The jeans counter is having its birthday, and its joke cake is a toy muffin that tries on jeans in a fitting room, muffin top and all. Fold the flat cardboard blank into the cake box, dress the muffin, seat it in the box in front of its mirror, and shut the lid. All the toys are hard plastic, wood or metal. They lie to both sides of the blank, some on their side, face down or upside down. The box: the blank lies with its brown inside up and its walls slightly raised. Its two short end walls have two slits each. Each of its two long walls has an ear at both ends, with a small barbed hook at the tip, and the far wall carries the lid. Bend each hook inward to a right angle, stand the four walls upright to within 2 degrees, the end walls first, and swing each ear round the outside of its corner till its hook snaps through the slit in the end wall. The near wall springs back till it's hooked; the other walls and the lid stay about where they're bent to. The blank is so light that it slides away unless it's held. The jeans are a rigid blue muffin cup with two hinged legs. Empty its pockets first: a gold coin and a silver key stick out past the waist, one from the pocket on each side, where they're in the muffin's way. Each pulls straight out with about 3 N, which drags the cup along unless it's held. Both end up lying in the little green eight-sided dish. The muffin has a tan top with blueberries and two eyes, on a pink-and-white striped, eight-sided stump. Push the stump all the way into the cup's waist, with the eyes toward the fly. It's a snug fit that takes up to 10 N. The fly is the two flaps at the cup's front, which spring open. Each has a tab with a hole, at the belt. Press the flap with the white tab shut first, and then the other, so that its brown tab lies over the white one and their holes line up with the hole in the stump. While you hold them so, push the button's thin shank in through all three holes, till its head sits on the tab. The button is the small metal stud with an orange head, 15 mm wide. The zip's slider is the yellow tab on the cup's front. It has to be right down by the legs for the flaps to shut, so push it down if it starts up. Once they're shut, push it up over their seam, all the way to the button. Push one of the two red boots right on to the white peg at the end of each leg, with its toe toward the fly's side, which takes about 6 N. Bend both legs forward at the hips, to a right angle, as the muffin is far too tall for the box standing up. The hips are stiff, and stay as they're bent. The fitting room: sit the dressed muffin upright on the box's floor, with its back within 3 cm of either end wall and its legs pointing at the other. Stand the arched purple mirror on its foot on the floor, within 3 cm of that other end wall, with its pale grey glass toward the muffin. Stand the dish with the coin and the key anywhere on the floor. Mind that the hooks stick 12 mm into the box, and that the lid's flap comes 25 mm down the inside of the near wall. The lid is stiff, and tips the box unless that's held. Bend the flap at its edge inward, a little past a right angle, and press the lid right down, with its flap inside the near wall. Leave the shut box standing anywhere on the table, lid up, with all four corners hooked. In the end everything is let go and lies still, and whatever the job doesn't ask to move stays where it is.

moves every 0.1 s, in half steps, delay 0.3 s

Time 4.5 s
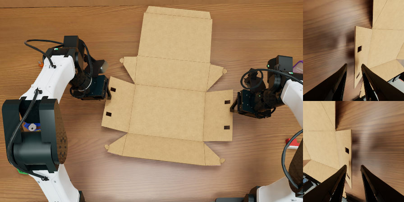C570 R569711313463593506592537491031 L465712325538592496592462488030

R449456505499508464500 L552450491508494533500
R438456513504506471500 L565450496511496528500
R433462513507506478500 L569456494510496523500
R436470512506506485500 L569464494509496514500
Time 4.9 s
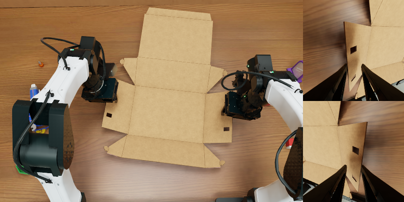C570 R562711311475597498596524490031 L471712323525597493596474487030

R446480509505504494500 L558472493506496505500
R451490509502504497500 L554480491504498501500
R455498504500502497500 L553484489504498501500
R456500502501500496500 L554486491
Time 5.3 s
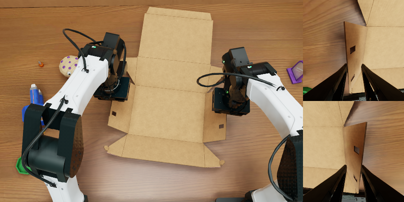C570 R556706312492600499599508489031 L476707323507600496599492487030

R456500502500500497500 L553488489503500500500
R457502501500502497500 L553492489503500500500
R456504502500500497500 L552494491503500500500
R456504502500500497500 L549498491502500501500
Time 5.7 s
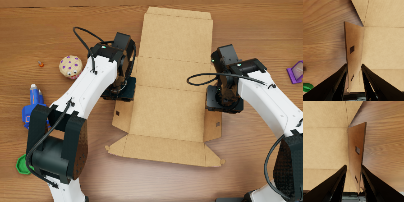C570 R553704313497600500599503489031 L479706322502600498599498488030

R460506500 L542500491
R466508499 L536502492
R468508499501500506500 L530504493
R468508499500500507500 L530504493
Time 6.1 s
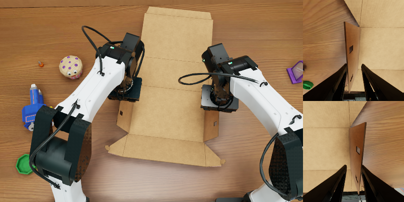C570 R550704314503600499599497489031 L482705322499600500599501488030

R468508499500500507500 L530504493
R468508499500500507500 L526504492498500493500
R474508498500500507500 L520506493498500493500
R477510498500500507500 L518506493496500495500
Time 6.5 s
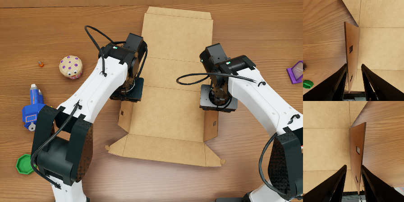C570 R550704314504600499599496488031 L483704322498600500599502488030

R477510498500500507500 L518506493496500495500
R477510498498500506500 L512506494
R477510498498498506500
R477510498498498506500 L493498502
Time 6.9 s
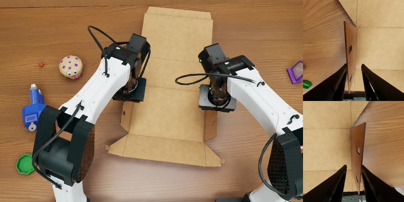C570 R549703314504600500599496488031 L486704321499600500599501488030

R477510498498498506500 L493498502
R477510498498498506500 L493498502
R477510498498498506500 L493498502
R477510498498498506500 L494498501
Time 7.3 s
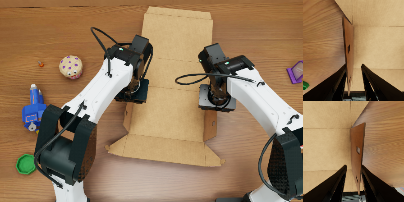C570 R549703314504600500599497488031 L487705321500600499599499488030

R477510498498498506500 L494498501
R482504497 L493498502
R488502496 L493498502
R490502497 L494498501
R492500497 L494498501
R498500496 L494498501
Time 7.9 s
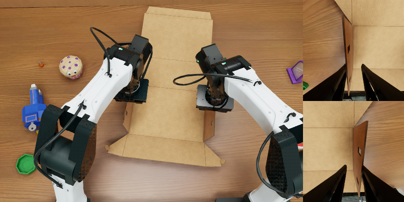C570 R547705314502600499599498489031 L487705321501600498599499488030

R498500496 L494498501
R498500496 L497498500
R498500496 L497498500
hold
hold
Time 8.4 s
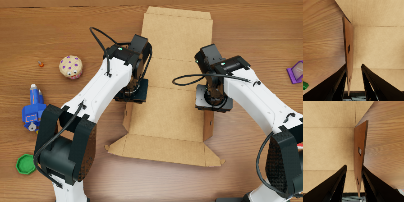C570 R547705314501600500599499488031 L487705321501600498599499488030

hold
hold
R504502498
R504502498
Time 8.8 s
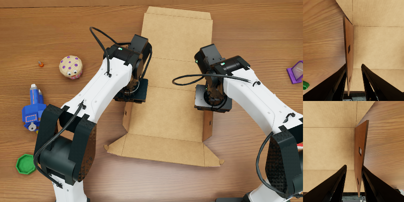C570 R546705314500600499599500488031 L487705321500600499599500488030

R504502498501500498495 L498500499500500500495
R504500498501500498495 L500500500500500500495
R504500498500500500492 L501500498501500498492
R503498500501500498492 L501500498500500497492
R503500500501500498492 L501500498500500497492
R503498500501500498492 L504500498500500497492
R503498500500500500492 L504498498500500497492
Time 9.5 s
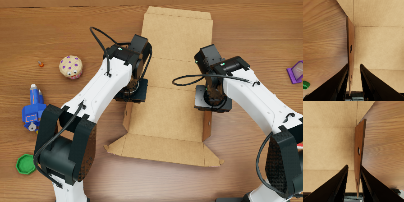C570 R546705314500600499599500488022 L486705321499600499599501488022

R502496501500500500494 L504500498500500497494
R502496501500500500495 L504498498500500497495
R502496501502500501495 L504498498500500497495
R499498502502500501495 L506498499500502497495
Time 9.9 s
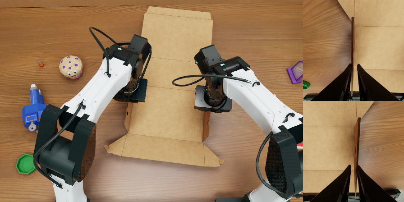C570 R546705313501600499599499488010 L486705321499600499599501488010

R499496502 L506498499
L503498500
hold
R499496502502500501506 L503498500500500500506
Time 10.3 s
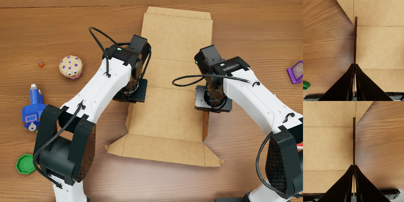C570 R546705313501600499599499488003 L486705321500600499599500488003

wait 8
R490498517500494500500 L495500504500492500500
R481498533500488500500 L487500508501488498500
R481498533502488501500 L487500508500488500500
R473504542500486503500 L482500511500484500500
R472506541499486502500 L482500511500484500500
R468506546499484502500 L479500512500484500500
R473508532499490502500 L484500511500488500500
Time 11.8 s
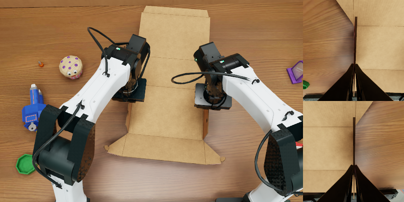C570 R546704315501600499600499491003 L485705321500600499600500490003

R474508528499492502500 L486500509500490500500
R475508526499492502500 L488500509500490500500
R474508528499492502500 L487500510500490500500
R472508527499492502500 L487502510500490500500
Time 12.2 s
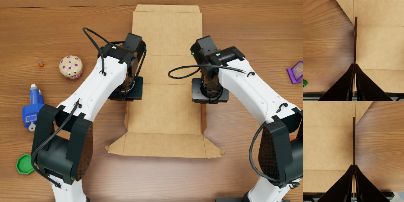C570 R544704320501600499600499497003 L483705322500600499600500496002

R472508527499492502500 L487500510500490500500
R472510527499492502500 L487500510500490500500
R476510522499494502500 L490500510500492500500
R478510516 L491502508
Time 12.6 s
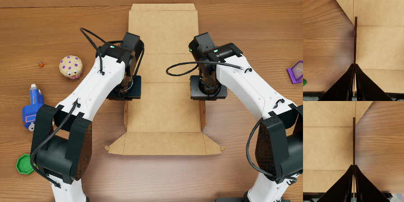C570 R543704322501600500600499500003 L482705323500600499600500500002

R479510514 L494502508
R479510512 L494502508
R479510512 L494502508
R479510512 L494502508
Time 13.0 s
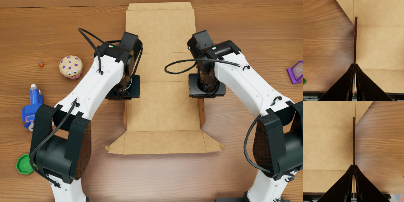C570 R542704324501600500600499502003 L481705323500600499600500502002

R484510508 L497500508
R489508504 L501500506
R493506500 L505502504
R496506499 L508504503
R497506498 L508504503
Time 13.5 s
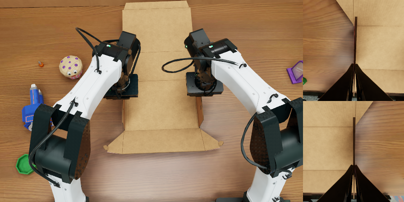C570 R540704325501600500600499504003 L480705323499600499600501503002

R497504498 L508502503
R497502498 L506500502
R497502498 L507500500
R497500498 L507500500
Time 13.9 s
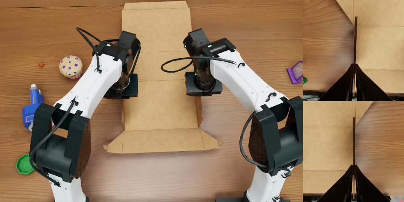C570 R540705326502600500600498504003 L479705324499600499600502504003

R497500498 L506500502
R497500498 L506500502
L507500500
L506500499
L506500499
L506500499
L506500499
L506500499
R497500498499500502540 L506500499500500497540
R497500498499500502540 L506500499500500497540
R512500501501498496540 L486502495500500507538
R531502508503500490539 L467506498499500514518
R534502511505500486528 L463506500501500518508
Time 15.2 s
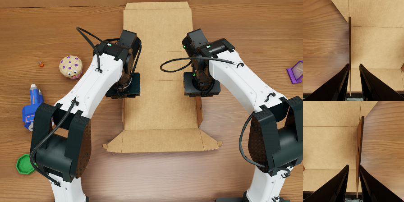C570 R537705325497600498600503503031 L483705324505600499600495504032

R534502511505500486509 L460506500501500518500
R531502508505498486500 L463506500501500518500
R528502509504498488500 L467506501502500517500
R524502505503500490500 L470506500502500514500
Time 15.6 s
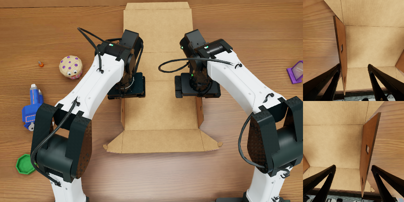C570 R535705324495600497600506503080 L485704324508600498600492503059

R516476502502500494500 L477478498502500511500
R508450499 L484448498500500507500
R503430510 L502426507508504503500
R500418523507502508500 L520414523521506498500
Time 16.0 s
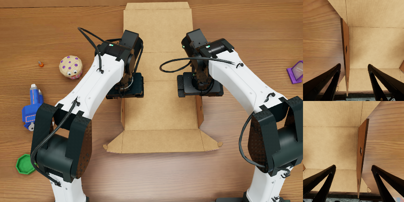C570 R538705325499600499600501504080 L483705324503600499600497503059

R510440547507508520500 L544436518531514498500
R519466564506512532500 L566450512541520498500
R521486573505512541500 L581466505547524497500
R515502571501508546500 L578480493544522498500
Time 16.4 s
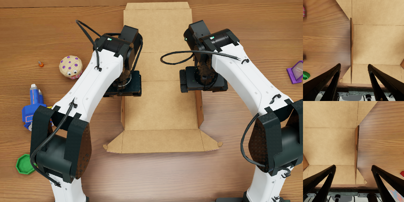C570 R540696327500600499600500503080 L482698323499600498600501502059

R496504549501502538500 L548486493530512500500
R492498551505500541500 L545486493528508499500
R495494561509498544500 L556486499535508493500
R491494553509498539500 L547484497529506494500
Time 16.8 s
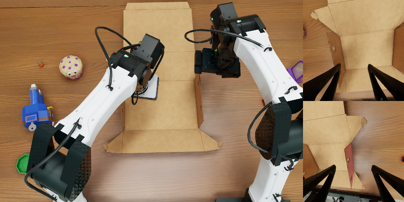C570 R548694339485599504599515494080 L495695324502598521599500488059

R499498554509498539500 L539506491524504495500
R497496565513496542500 L534528498525502494500
R488492553513494537500 L521526496518500496500
R487498550513494537500 L510538490510500497500
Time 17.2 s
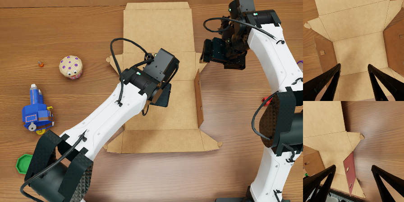C570 R551695348471595509595530493080 L503696324506594535598501481059

R481500556517492540500 L506546502508498496500
R479500549515492536500 L503544500
R476508542513486537500 L502558497
R470508547517482538500 L504576498
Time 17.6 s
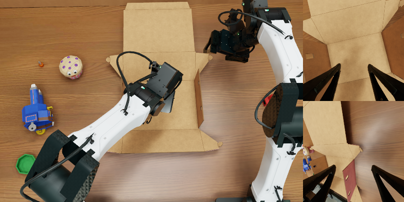C570 R553696358458589516590544496080 L506703324508590543598501479059

R467504541516482532500 L502572494
R461512539517480535500 L499570492
R455514547521476538500 L502562497
R450520547523474540500 L504552498
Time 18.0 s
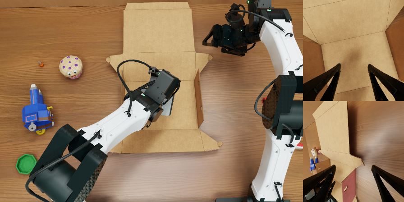C570 R553700366445581521583555503080 L506712324509589545598501479059

R451522536518476536500 L500544493
R455514527516478532500 L504528495
R464498518512482527500 L504516498
R466492515512484524500 L502516497
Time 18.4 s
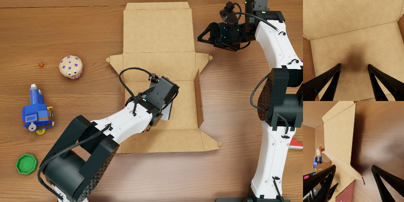C570 R549705374434571523575564517080 L506721324508589544598501479059

R466492515512486524500 L504516498
R469498515510486523500 L504518495
R470502510507488520500 L504520495
R471500509506488519500 L502520494
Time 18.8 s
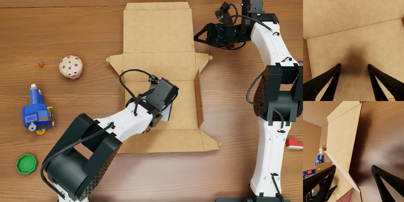C570 R546708378427564523568569526080 L506723324509589544598501479059

R472498507507488518500 L500522493
R471496509508488519500 L499524492
R474496505507490518500 L499526492
R479494502504492515500 L498526489
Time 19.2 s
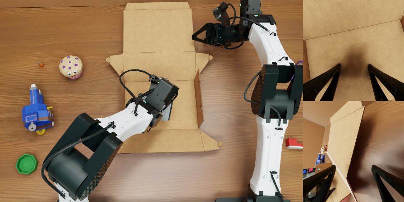C570 R544710380423560523564571531080 L506723325509589545598500479059

R481492498502492514500 L498526489
R481488498500492513500 L498526489494498501500
R482490497500494513500 L498526489494498501500
R482492494499494512500 L498526489494498501500
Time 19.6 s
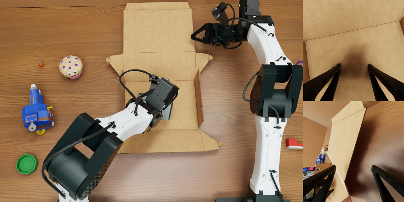C570 R543712382421557523561571534080 L506723325510588546598500479059

R483494492499494512500 L498526486493498502500
R486496492498496509500 L498526486493498502500
R489498494498496506500 L498524486493500502500
R492500497 L498524486493500502500
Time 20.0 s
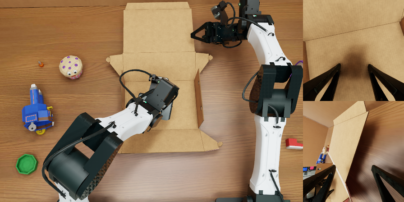C570 R543710382420555523559572536080 L507723326509588547598500480059

R494502498 L496524485493500502500
R496500499 L496524485492502501500
R497496500 L496524485492502501500
R497496500 L496524485492502501500
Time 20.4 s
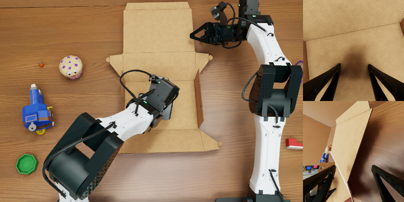C570 R542710382417552521556575535080 L507723326509588547598500481059

R497496500 L496524485492502501500
R499496502 L496524485493502502500
R499496502 L498524483493502502500
R499496502 L498524483490502503500
L496524485490502503500
L496524485492502501500
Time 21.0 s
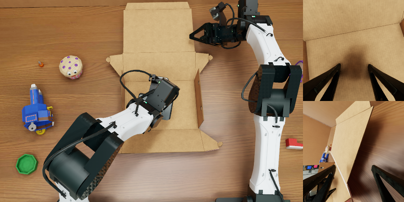C570 R541711381417552520556575536080 L507723326509588547598500481059

L496524485492502501500
L496524485490502503500
R490498500 L498524483490502503500
R477496498 L498524483490502503500
R465496497 L496524485492502501500
R460498490 L496524485492502501500
R463490490496504499500 L496524485490502503500
R469482492497506500500 L496524485490502503500
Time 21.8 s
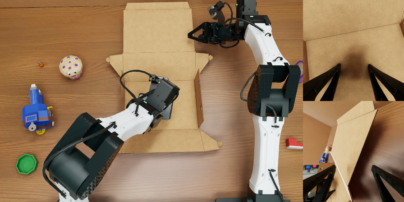C570 R539710382417552521555574538080 L507723326509587548598500481059

R472472494498506499500 L496524485492502501500
R471466496498506499500 L496524485490502503500
R481466498 L498524483490502503500
R492472497 L498524483492502501500
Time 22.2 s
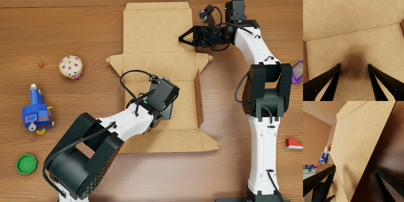C570 R531714381416551519554575538080 L507723326509587548598500481059

R504454491502504501500 L496524485492502501500
R512436484506502505500 L496524485490502503500
R512418474513500510500 L498524483490502503500
R512408467518498513500 L498524483490502503500
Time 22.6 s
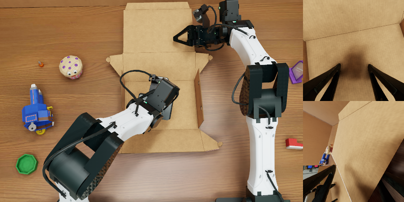C570 R527712380416551519554576537080 L507723326509587548598500481059

R511410456518498513500 L496524485492502501500
R508406449518496513500 L496524485490502503500
R506406442519496512500 L496524485490502503500
R504406441522496511500 L496524485490502503500
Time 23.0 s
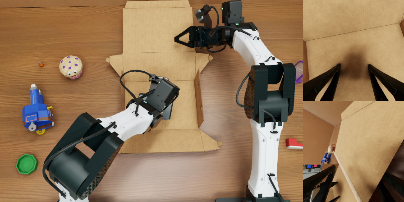C570 R528707376416549521553574540080 L507723326509587548598500481059

R502414434520494510500 L496524485490502503500
R500420430520494510500 L496524485492502501500
R501430426520494510500 L496524485492502501500
R499438422518494509500 L498524483490502503500
